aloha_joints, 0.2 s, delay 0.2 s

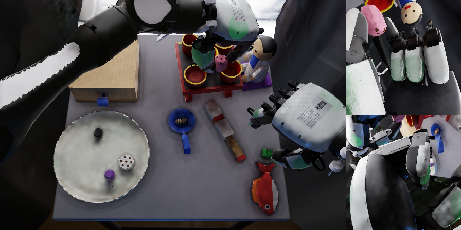R joints -58 -31 42 -5 54 -59, 364 -173 129, -20 69 -69, -76 -55 -33, 51, tips 36 108 76, 38 32 83, 11 74 12, 24 73 -4, 37 72 -19. L joints 3 -102 105 132 -36 -57, 513 -96 144, -50 -29 -82, 47 -88 2, 26, tips 50 -99 59, 49 -48 63, 29 -76 1, 46 -71 -7, 57 -73 -27. Camera 149 0 702, 41 0 -91, 0 -100 0
[0.048, -1.782, 1.833, 2.298, -0.628, -0.994, 0.27, 0.050, -0.099, 0.059, 0.049, -0.048, 0.063, 0.029, -0.076, 0.001, 0.046, -0.071, -0.007, 0.057, -0.073, -0.027, -1.014, -0.547, 0.731, -0.082, 0.941, -1.030, 0.54, 0.036, 0.108, 0.076, 0.038, 0.032, 0.083, 0.011, 0.074, 0.012, 0.024, 0.073, -0.004, 0.037, 0.072, -0.019]

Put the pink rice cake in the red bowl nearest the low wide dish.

[0.048, -1.869, 1.931, 2.317, -0.631, -1.009, 0.15, 0.050, -0.100, 0.059, 0.049, -0.048, 0.063, 0.029, -0.076, 0.001, 0.046, -0.071, -0.007, 0.057, -0.073, -0.027, -1.014, -0.547, 0.731, -0.082, 0.941, -1.030, 0.60, 0.036, 0.108, 0.076, 0.038, 0.033, 0.083, 0.011, 0.074, 0.012, 0.024, 0.073, -0.004, 0.037, 0.072, -0.019]
